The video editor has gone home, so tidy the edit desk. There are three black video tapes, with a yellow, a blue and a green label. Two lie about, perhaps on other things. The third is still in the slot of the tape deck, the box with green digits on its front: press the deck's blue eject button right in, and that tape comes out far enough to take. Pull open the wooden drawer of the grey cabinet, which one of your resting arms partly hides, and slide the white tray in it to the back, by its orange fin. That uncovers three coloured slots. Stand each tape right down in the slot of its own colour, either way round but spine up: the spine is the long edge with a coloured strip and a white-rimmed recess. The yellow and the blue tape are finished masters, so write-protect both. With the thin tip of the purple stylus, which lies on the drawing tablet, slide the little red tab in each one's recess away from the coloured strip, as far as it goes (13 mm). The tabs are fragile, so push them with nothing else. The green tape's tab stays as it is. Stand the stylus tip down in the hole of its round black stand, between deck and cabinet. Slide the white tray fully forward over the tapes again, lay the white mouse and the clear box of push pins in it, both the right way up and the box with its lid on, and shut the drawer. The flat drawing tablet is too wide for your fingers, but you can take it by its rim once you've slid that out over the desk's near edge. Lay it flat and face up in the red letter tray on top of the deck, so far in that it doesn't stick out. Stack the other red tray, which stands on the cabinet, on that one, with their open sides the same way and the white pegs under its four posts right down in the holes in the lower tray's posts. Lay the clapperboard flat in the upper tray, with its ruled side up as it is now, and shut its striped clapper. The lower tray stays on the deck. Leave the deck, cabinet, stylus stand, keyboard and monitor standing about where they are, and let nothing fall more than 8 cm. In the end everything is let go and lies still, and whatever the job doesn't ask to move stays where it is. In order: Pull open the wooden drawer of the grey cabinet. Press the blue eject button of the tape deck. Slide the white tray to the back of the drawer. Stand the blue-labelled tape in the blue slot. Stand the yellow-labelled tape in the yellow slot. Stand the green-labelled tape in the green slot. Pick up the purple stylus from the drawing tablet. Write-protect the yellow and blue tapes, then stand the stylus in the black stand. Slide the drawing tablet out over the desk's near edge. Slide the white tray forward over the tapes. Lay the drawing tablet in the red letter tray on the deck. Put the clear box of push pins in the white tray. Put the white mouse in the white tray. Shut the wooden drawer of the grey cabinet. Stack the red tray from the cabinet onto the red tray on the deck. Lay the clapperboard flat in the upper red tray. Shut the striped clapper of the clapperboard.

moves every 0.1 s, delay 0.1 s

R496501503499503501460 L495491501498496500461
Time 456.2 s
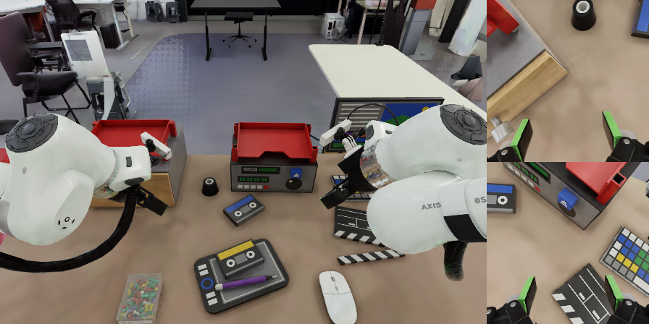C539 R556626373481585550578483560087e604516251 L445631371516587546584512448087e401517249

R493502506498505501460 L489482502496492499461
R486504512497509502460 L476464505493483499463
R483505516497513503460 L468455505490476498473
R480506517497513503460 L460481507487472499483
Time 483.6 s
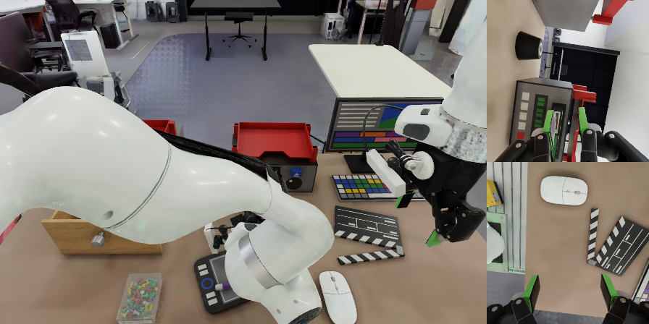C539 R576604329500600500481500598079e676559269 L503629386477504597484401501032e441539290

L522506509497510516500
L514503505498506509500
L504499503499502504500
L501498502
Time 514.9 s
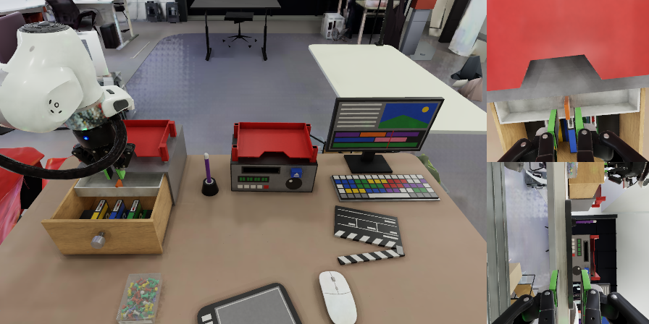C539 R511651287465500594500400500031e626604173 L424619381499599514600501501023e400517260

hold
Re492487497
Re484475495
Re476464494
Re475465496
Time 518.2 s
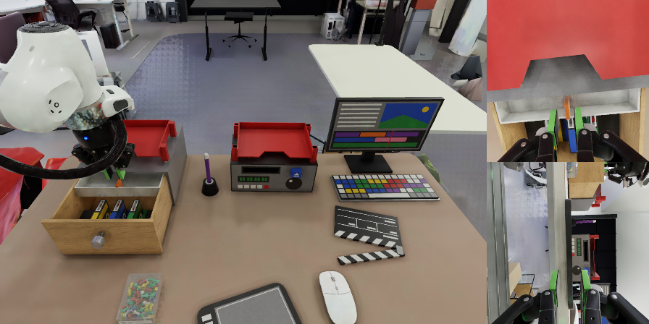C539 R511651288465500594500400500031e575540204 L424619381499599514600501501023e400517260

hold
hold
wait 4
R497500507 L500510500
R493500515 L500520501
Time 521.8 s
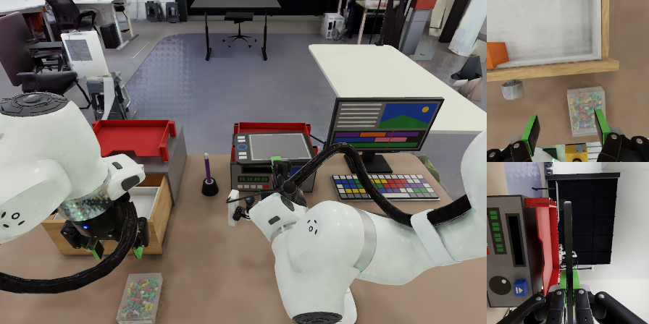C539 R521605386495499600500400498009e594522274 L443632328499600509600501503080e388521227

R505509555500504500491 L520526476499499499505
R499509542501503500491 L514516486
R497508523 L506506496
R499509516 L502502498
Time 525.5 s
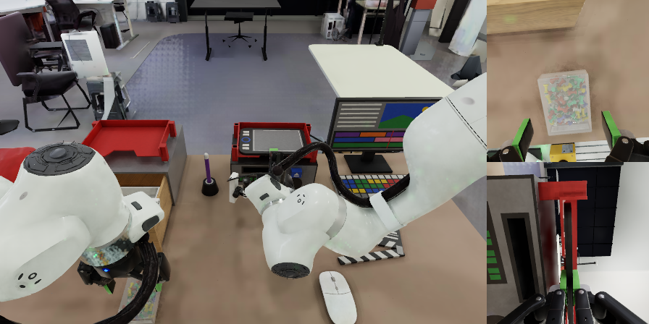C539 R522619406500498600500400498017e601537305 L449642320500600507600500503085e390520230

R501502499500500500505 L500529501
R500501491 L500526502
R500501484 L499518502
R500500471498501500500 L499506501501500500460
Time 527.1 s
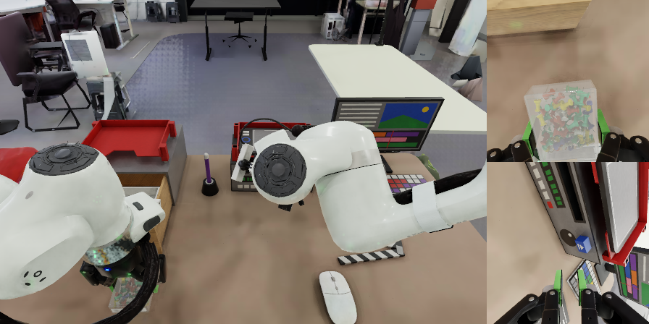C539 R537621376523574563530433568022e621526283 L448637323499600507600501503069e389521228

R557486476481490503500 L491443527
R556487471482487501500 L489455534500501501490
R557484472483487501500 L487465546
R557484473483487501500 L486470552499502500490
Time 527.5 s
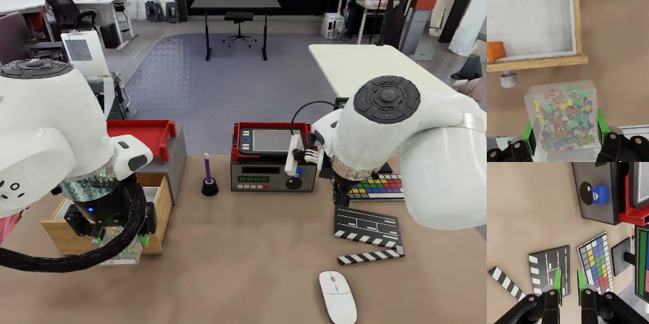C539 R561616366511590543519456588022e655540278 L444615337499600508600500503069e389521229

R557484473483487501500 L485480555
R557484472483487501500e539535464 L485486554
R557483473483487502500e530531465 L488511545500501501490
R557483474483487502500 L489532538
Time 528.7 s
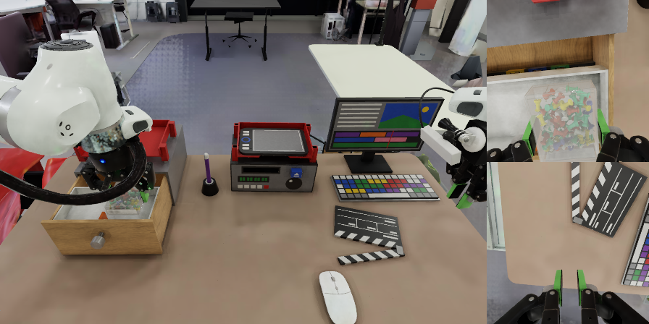C539 R605605345500600500486500599022e679562257 L436623364499600507600501501069e399517253

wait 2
L501505499500501500490
L501509499
L500516500
L500519501
L500517502
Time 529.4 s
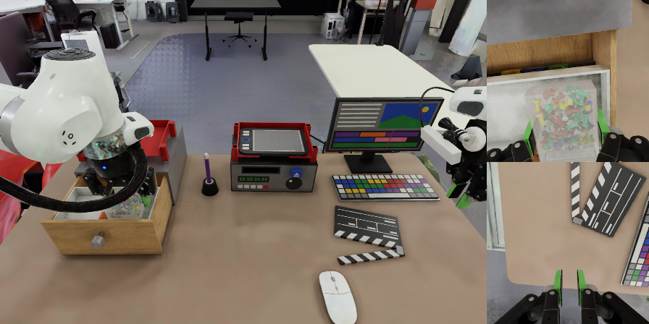C539 R605604345499600500486500599022e679563257 L437628363499600507600501500069e400517254

L499513501
L499505501
L499502501
L500500502500500500514
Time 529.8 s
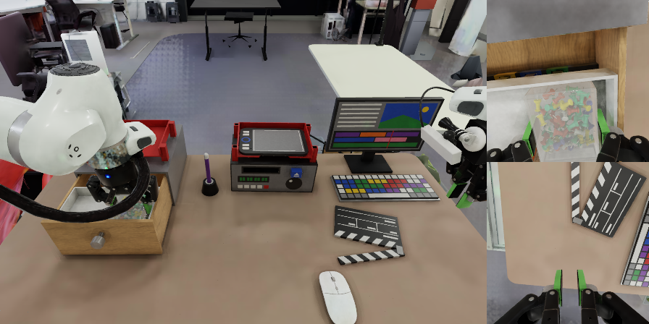C539 R605604345499600500486500599022e679563257 L437631363499600507600501500069e401517256

L500500501500500500505
L500493501500500500505
L500485501
L504471498499501500508
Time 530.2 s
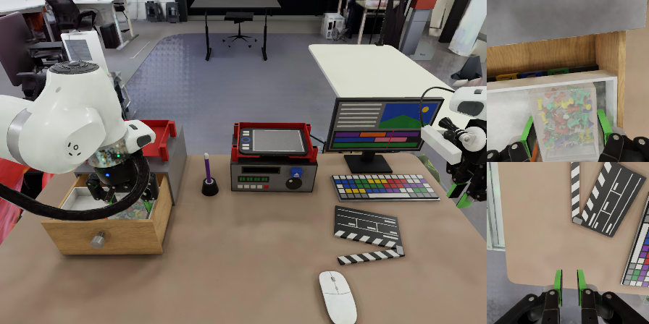C539 R605604345499600500486500599022e679563257 L437629364499600508600501500074e400517254

L508462495499500500507
L531470487499500500505
L551483480
L563500477
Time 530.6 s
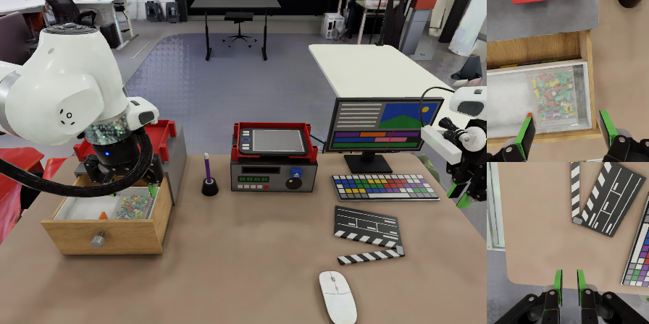C539 R605604345499600500486500599022e679563257 L449617359500600507600500499081e400517251

L558504480500499500500
L555511481
L557515480
L558516480500498500500
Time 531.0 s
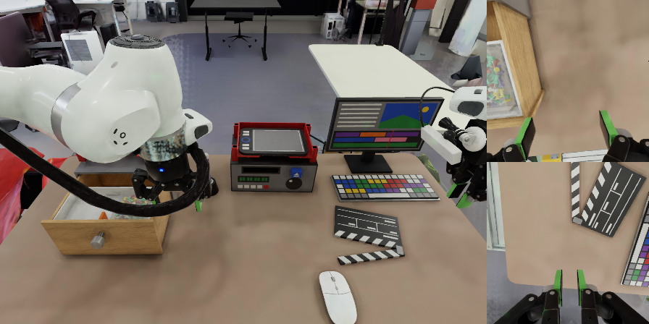C539 R605604345499600500486500599022e679563257 L473620350500600507600500500081e405517254

L558515481
L558514481
L558516481
L557516482
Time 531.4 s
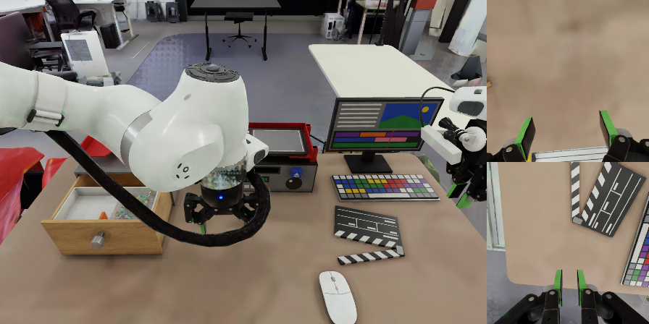C539 R605604345499600500486500599022e679563257 L498627340500600507600500501081e414519261

L557515482
L558514481500499501500
L558515481
L558515482
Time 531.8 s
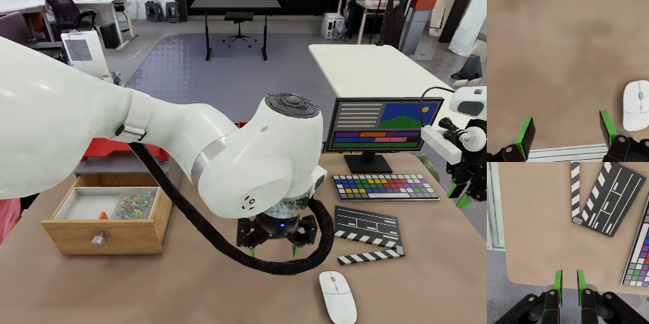C539 R605604345499600500486500599022e679563257 L522633331500600506600500502081e426523270

L558515482
L553513483501499501500
L549512484
L533508491
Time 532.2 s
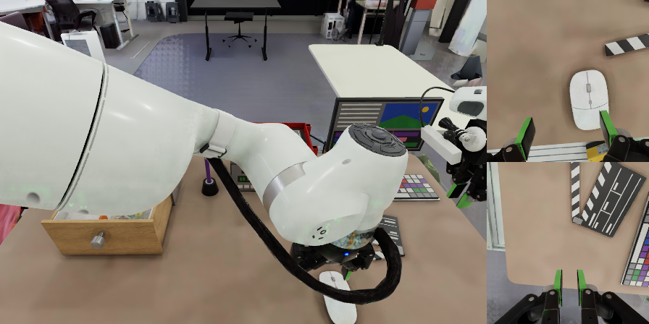C539 R605604345499600500486500599022e679563257 L545639323500600507600500502081e439531277

L520505496
L506501501
hold
hold
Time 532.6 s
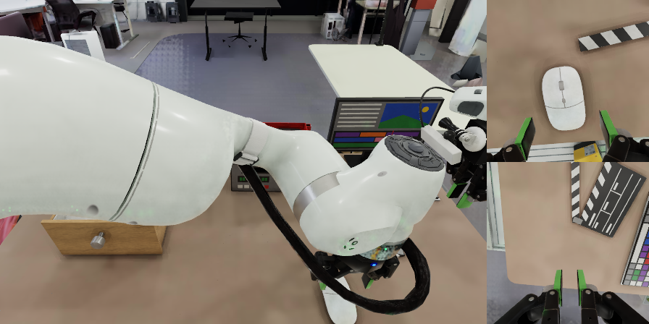C539 R605604345499600500486500599022e679563257 L550640322500600507600500502081e444534279

hold
hold
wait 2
L499506500
L499512500
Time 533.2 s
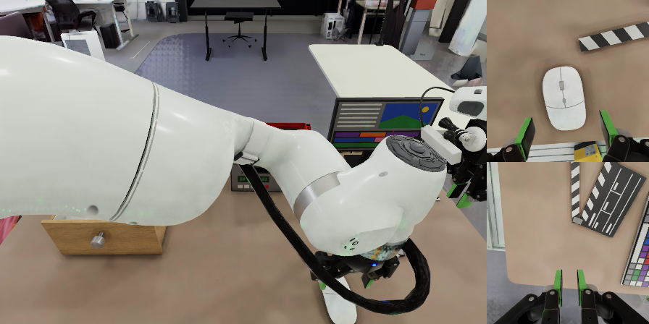C539 R605604345499600500486500599022e679563257 L550641322499600507600501503081e444535279

L499523499500499500500
L499530500
L499525500
L500516501
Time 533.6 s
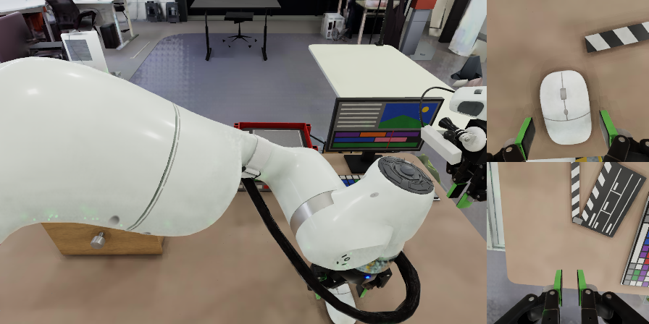C539 R605604345499600500486500599022e679563257 L549652321498600507600501503081e446537280

L500504501500499500460
L500502500500499500460
L501501500500500500460
L501500500500500500460
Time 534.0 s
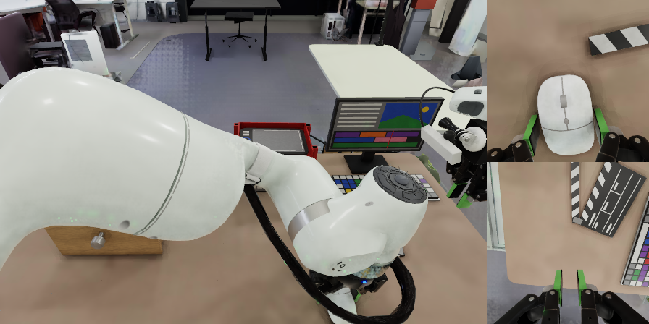C539 R605604345499600500486500599022e679563257 L549653321498600507600501504060e447538281

L500500500500500500460
L500500501500500500460
L500492500500500500460
L500484500
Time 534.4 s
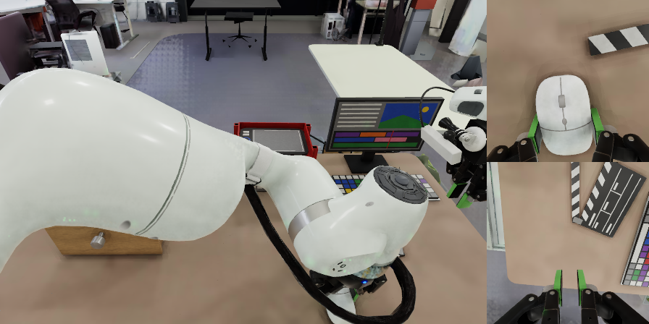C539 R605604345499600500486500599022e679563257 L549652322498600507600501504060e446537280

L497468500
L494457500500501500490
L475460505500506500490
L459469510499510500490
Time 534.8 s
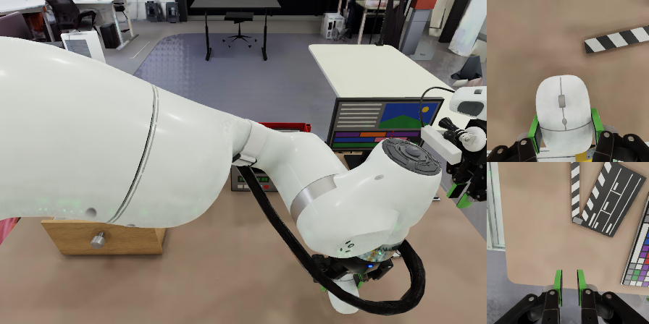C539 R605604345499600500486500599022e679563257 L546637323498600508600502500060e440532276

L444479515498511499490
L443479516499512499490
L441479513500513499490
L442479513500513499490
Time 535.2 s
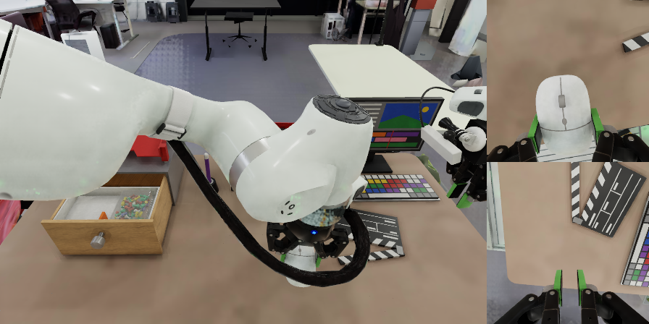C539 R605604345499600500486500599022e679563257 L522628330499600507598502482060e425523268

L441480515499513499490
L442481516499513499490
L442483515500513499490
L442484515500513499490
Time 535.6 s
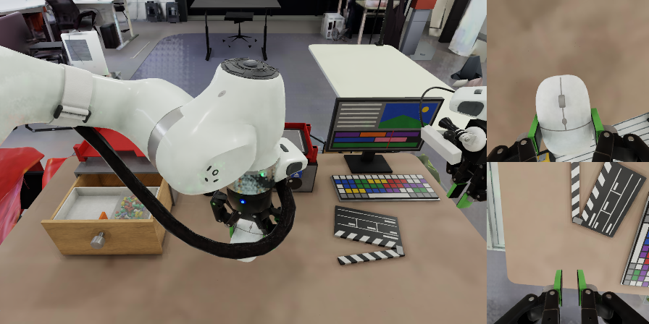C539 R605604345499600500486500599022e679563257 L498619338502600507593501464060e412518257

L441488515499513500490
L441490516499513500490
L441494516500514500490
L440496515500514499490
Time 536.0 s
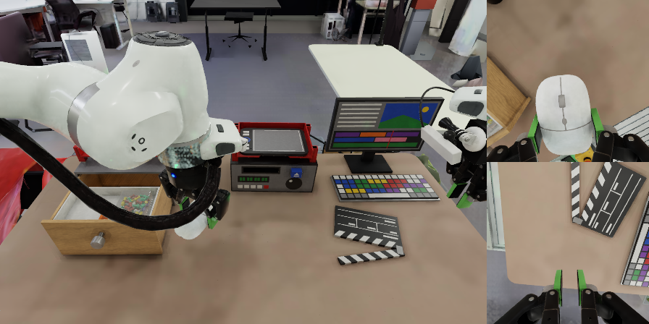C539 R605604345499600500486500599022e679563257 L473615346503600506584501446060e402517249

L439500516500513499490
L439502517500513499490
L440504517500514500490
L440504517500514500490
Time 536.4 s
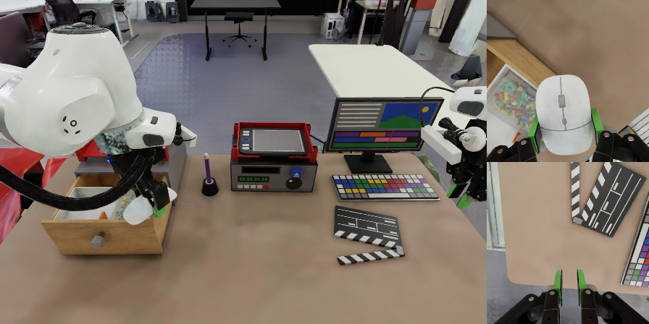C539 R605604345499600500486500599022e679563257 L447615353504600505571500430060e396517245

L439505518500514500490
L439505517500514500490
L442506516500513500490
L446507517500512500490
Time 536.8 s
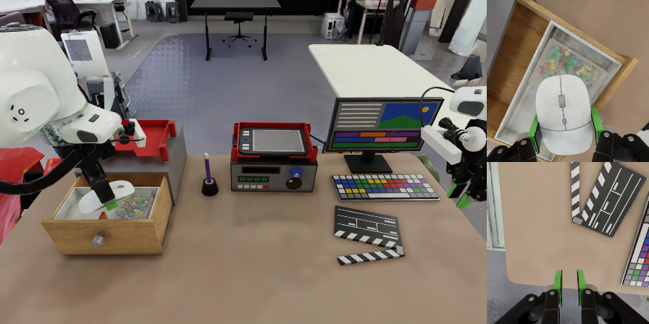C539 R605604345499600500486500599022e679563257 L421617360505600504556500417060e393517246

L469513512500507500490
L489519505
L504514500
L501504500
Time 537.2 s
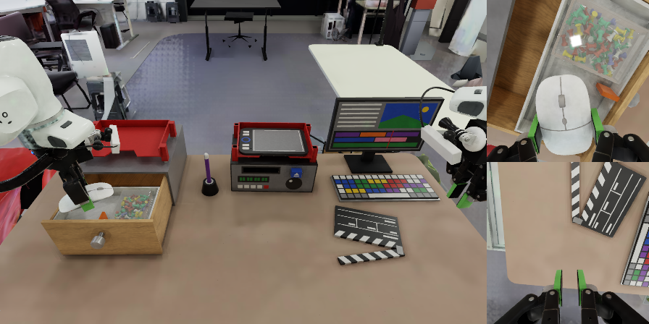C539 R605604345499600500486500599022e679563257 L413624363505600503550500414060e393517249

L500497500
L500498499
hold
hold
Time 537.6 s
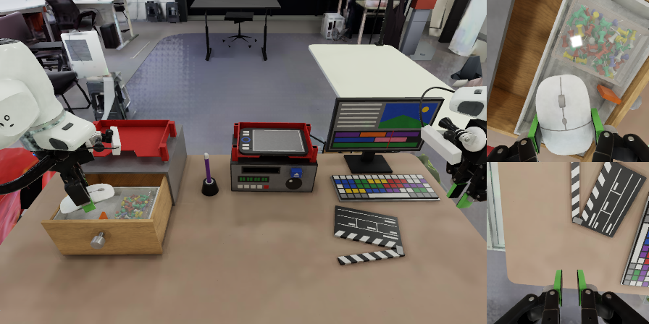C539 R605604345499600500486500599022e679563257 L413623364505600504551500414060e393517249

R495506499500500500512 L501509500501501499490
R490512499500500500512 L501518500
R476528500500500500509 L500524501
R466540502 L500522502
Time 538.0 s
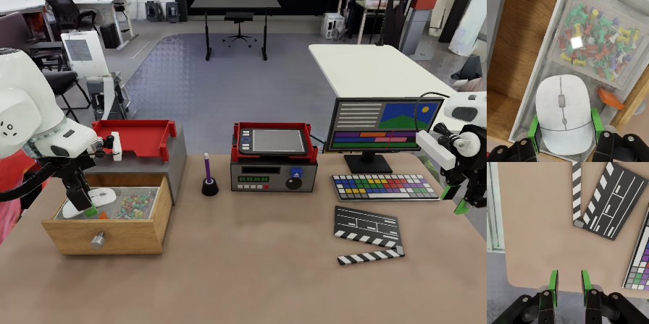C539 R601609344499600500486500599034e679563259 L413629363506600504550501413060e393517250

R457549502 L500511502
R456550502 L500503501
R460547502 L500498501500500500514
R463545502 L500499500500500500507
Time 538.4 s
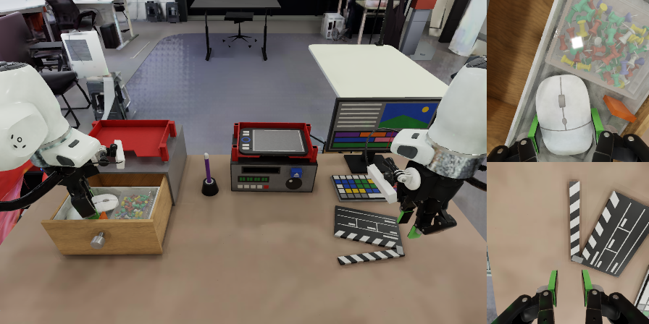C539 R583630344500600499485501599034e677562269 L413632364506600504550501413060e394517252

R474531502 L500491500500500500507
R483520502 L500483500
R495506502 L502470495500496500460
R500502502 L503464490501492500460
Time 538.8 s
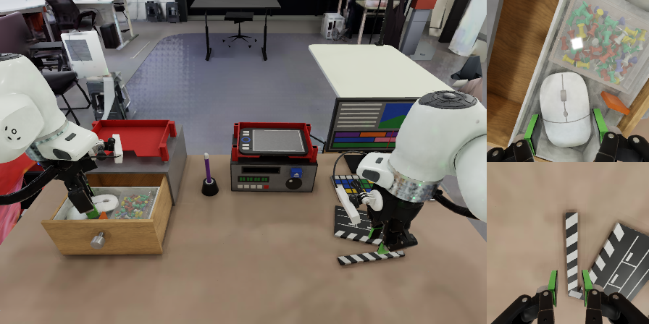C539 R575639344499600499485500599034e674560277 L413625364507600505552501415064e393518247

L507472475502480500460
L509484464503468499460
L513493458505465499460
L513490460506465498464
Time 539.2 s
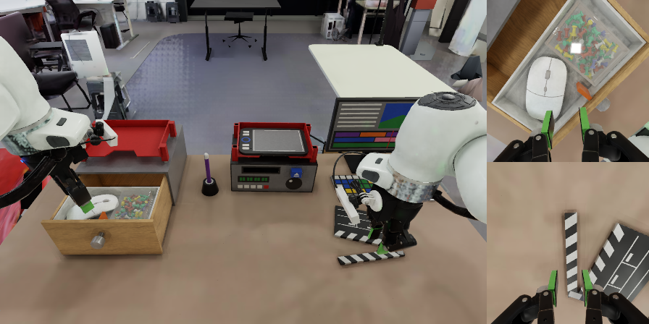C539 R575639344499600499486500599034e674560277 L418616351506599511582502442026e390521230

L511491460505465499474
L512493460504465498483
L511510466503470499493
L509525472503476499500
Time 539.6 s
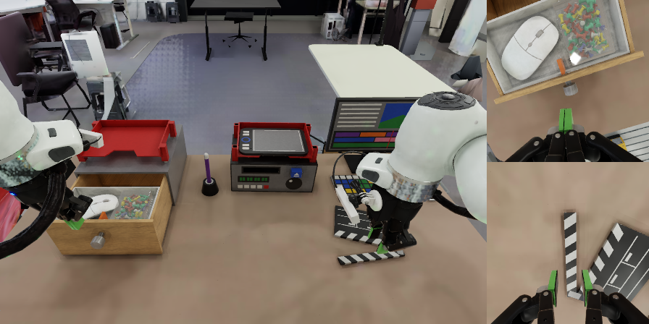C539 R576639345500600500486500599034e674560277 L422613335501598519599501489000e391529210

L505523487502487499500
L502507498501497500500
L499496502
hold
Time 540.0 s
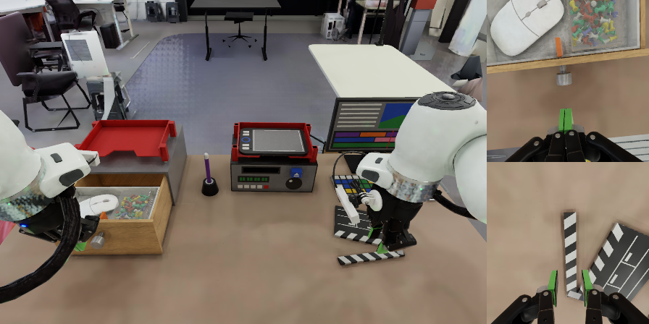C539 R576639345500600500486500599034e674560277 L424619332500598521600501500000e393532204

hold
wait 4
L500507501
L500514502
L500529506
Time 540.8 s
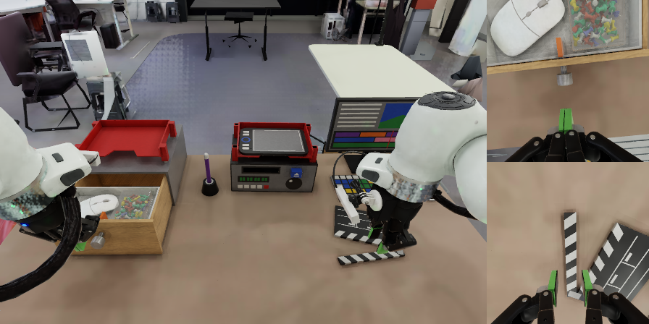C539 R576639345500600500486500599034e674560277 L424622332499598520600501500000e394530207

L501538508
L501528515
L501510520
L499497533
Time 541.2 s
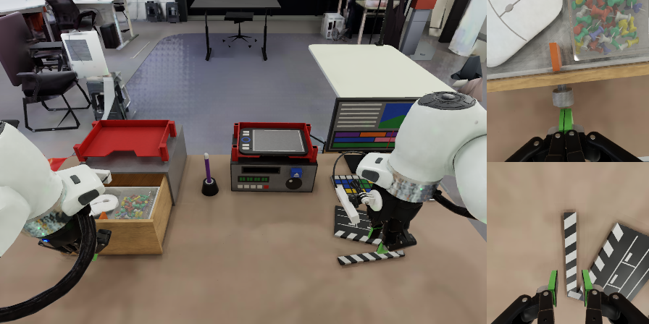C539 R576639345500600500486500599034e674560277 L424633337499598521600501500000e397524219

L499499542
L499499553
L499499553
L500498551
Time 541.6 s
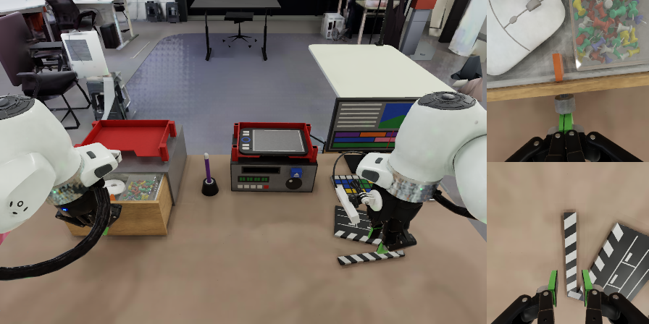C539 R576639345499600500486500599034e674560277 L424633356499598520600501500000e401518238

L500498551
L500498540
L500498528
L501498515
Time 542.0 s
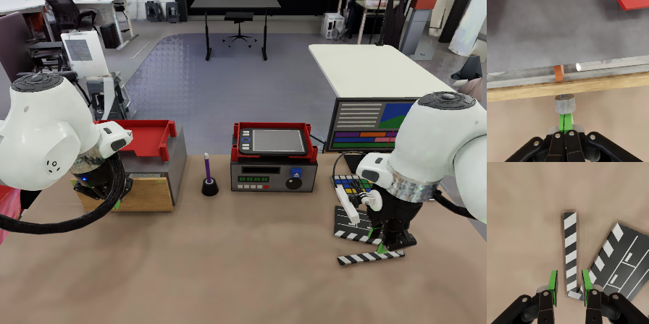C539 R576639345499600500486500599034e674560277 L424633372499598520600501500000e403517254

L501498512
L501498508
L501498504
L501498503
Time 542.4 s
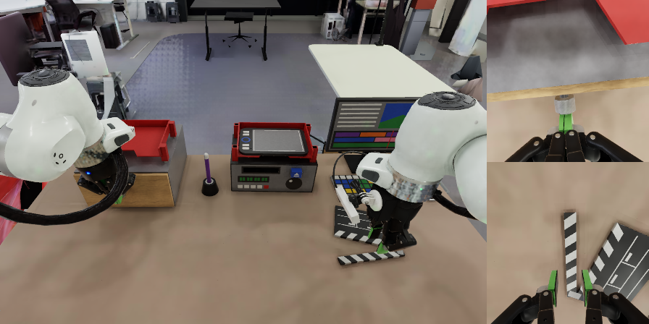C539 R576639345499600500486500599034e674560277 L424633374499598520600501500000e404517256

L501498503
L501490496
L501483489
L495470492502500500526
L490465498502500500526
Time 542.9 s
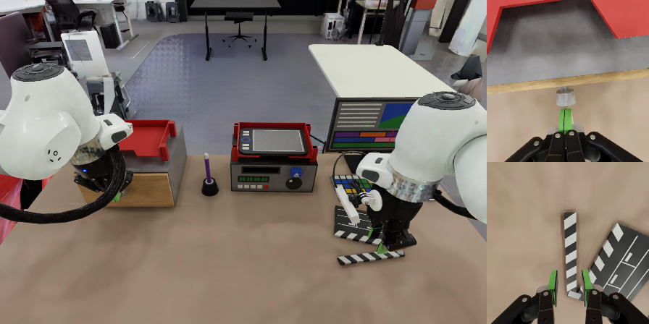C539 R576639345499600500486500599034e674560277 L423626372499598522600501500002e403517253

L480463523503500499523
L475463541503500499514
L472464551503500500505
L475465550503500500500
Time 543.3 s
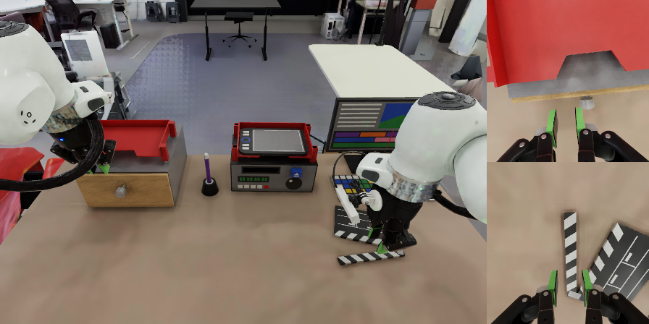C539 R576639345499600500486500599034e674560277 L412611387499596527600501500025e402517254

L476463548504500500500
L474463547503500499500
L478485543503500499500
L482505539
